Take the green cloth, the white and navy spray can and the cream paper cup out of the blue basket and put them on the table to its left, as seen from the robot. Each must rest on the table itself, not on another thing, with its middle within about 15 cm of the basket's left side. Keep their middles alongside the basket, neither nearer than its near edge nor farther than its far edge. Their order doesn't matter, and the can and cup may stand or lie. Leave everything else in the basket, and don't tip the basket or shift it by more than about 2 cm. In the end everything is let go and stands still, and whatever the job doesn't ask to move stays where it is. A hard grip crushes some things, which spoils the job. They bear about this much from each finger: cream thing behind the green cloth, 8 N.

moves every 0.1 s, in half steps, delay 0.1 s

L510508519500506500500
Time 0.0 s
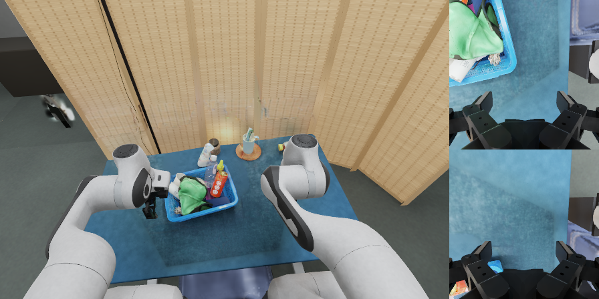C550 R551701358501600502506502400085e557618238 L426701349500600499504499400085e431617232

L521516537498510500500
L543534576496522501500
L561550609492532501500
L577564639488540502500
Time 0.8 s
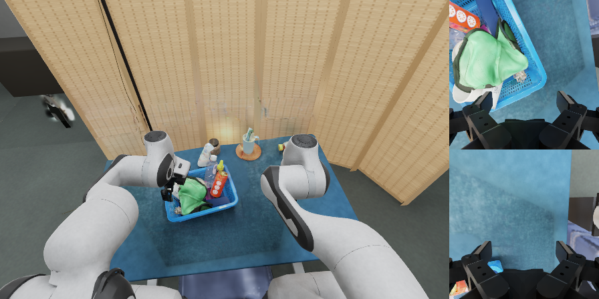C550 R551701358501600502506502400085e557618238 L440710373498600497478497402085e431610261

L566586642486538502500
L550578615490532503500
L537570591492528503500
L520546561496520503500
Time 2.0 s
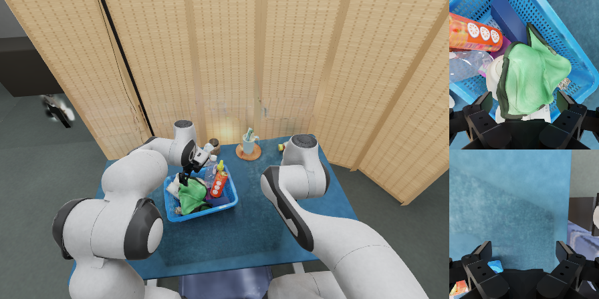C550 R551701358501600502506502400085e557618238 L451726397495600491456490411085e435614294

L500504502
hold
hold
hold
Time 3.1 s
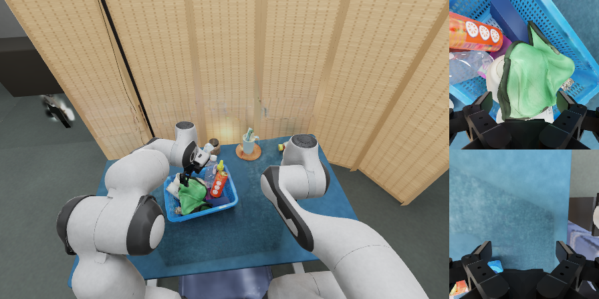C550 R551701358501600502506502400085e557618238 L452730398495599491455489411085e435615297

L499570494
L499560494
L499552494
L499538496
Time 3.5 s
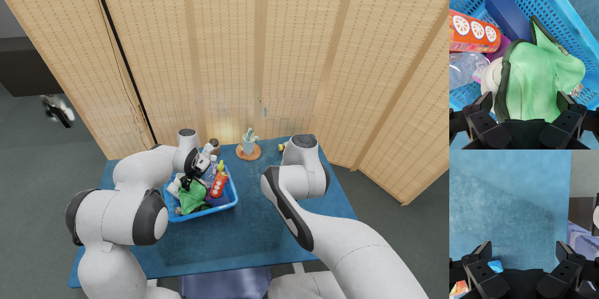C550 R551701358501600502506502400085e557618238 L452740398495599490454489412085e435617302

L499528496
L497516494502494500500
L497514494502494500500
L497510494502494500487
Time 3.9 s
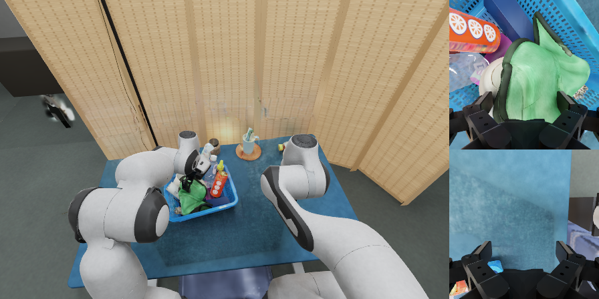C550 R551701358501600502506502400085e557618238 L452742398495599490454489412085e436618304

L497508494502494500487
L497504494502494500474
L497502492500494502483
L497500490500494502469
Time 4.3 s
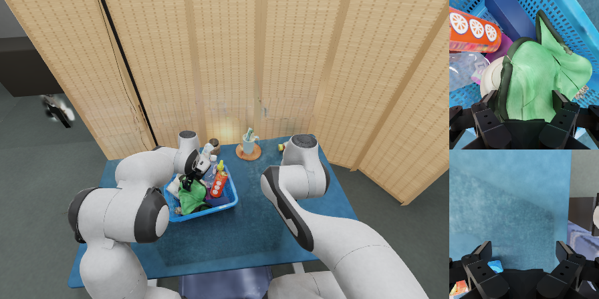C550 R551701358501600502506502400085e557618238 L452741398495599491454489412067e435618303

L495502489500494502478
L494508487498494502475
L494514485496496501483
L494514483496496501460
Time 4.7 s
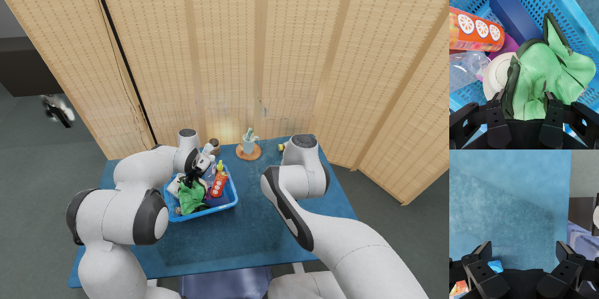C550 R551701358501600502506502400085e557618238 L452739399495600492454491412046e435617302

L494514483496496501460
L494514483496496501460
L494514483496496501490
L494514483496496501490
L494514483496496501490
L494514483
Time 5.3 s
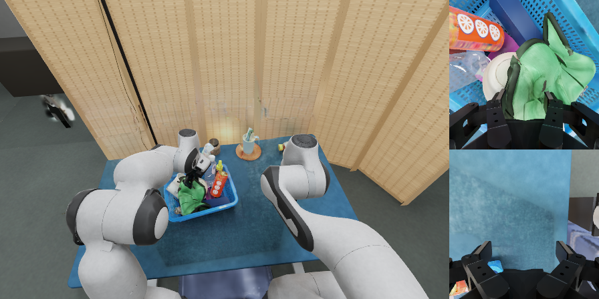C550 R551701358501600502506502400085e557618238 L452739399495600492455491411046e435617302

L496512485
L496512485
L496496485
L496480485
L496456485
L496432485
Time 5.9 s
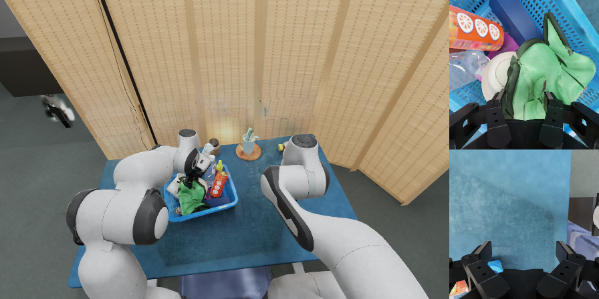C550 R551701358501600502506502400085e557618238 L452739399495600492455490411046e435617302

L496398487
L499370492
L500368498
L504374502
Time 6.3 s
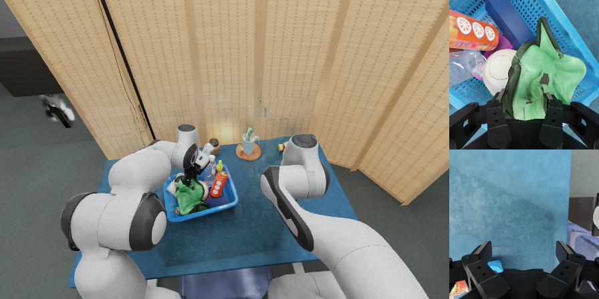C550 R551701358501600502506502400085e557618238 L451730397493599489456487411045e435616298

L506408503
L508438503
L508462503
L508472503
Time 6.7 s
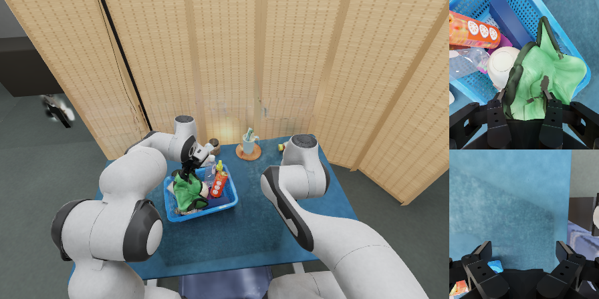C550 R551701358501600502506502400085e557618238 L450720397493599490456488411044e434614293

L508472503
L510472503
L508472503
L508476503
L506484499
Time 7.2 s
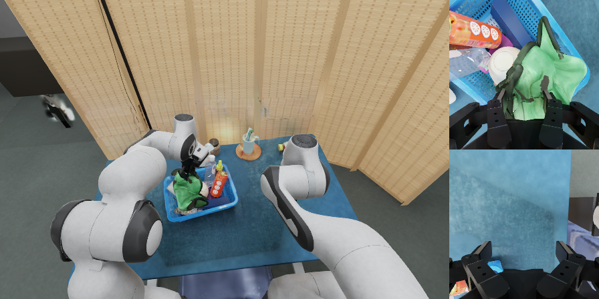C550 R551701358501600502506502400085e557618238 L451718397493599490456488411044e434614293

L504494499
hold
L502504498
L500506498
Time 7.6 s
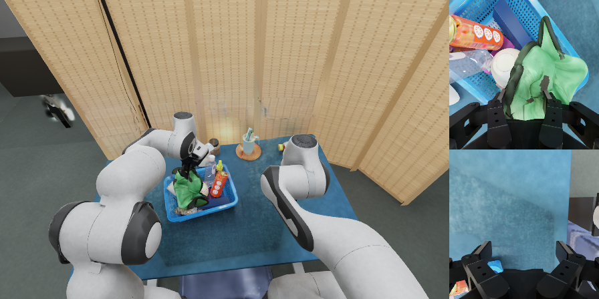C550 R551701358501600502506502400085e557618238 L451716397494599490456489411043e434613292

L500506500
L498506500
L498506500
L498506500
L498504500
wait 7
L486488498
L469476494
L428474479496492498490
L394472462493484495490
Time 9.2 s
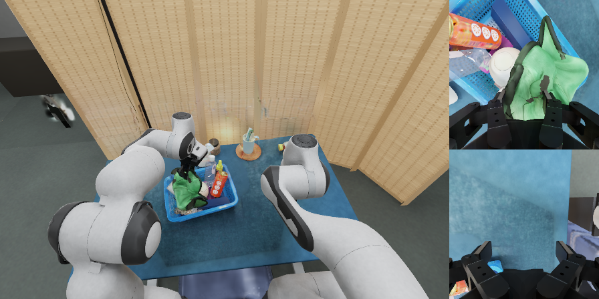C550 R551701358501600502506502400085e557618238 L449716397494599490456488411043e434613292

L361488440485474490490
L344506425479466487490
L341522417476462485490
L345530417474460484490
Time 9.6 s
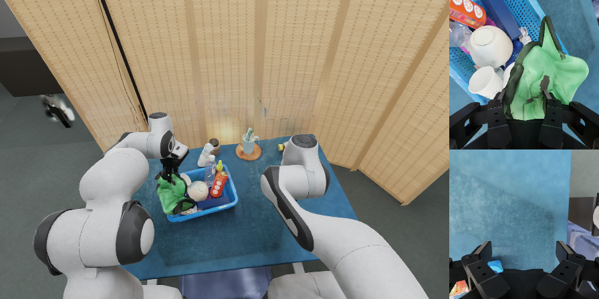C550 R551701358501600502506502400085e557618238 L429716391500598482467483407043e430612290

L351534420474458484490
L354536425474458484490
L367558434474460486490
L380578444474462486490
